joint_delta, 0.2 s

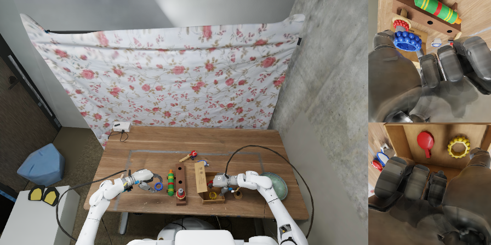R joints -49 -51 -11 -106 -38 53 43, 415 -155 94, 4 -5 -100, -65 -76 1, 62, tips -66 -127 236, -62 -200 236, -29 -144 135, -8 -146 131, 11 -151 124. L joints 78 56 -18 -109 1 -35 -41, 386 214 212, -15 -45 -88, 94 -34 2, 48, tips -72 138 224, -74 199 225, -32 151 125, -12 153 123, 9 160 116. Camera -103 62 1332, 67 0 -75, 0 -100 0

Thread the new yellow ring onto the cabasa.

R511508487499498501506502i500500500m500500500 L500500500500500500500453t500500500i500500500
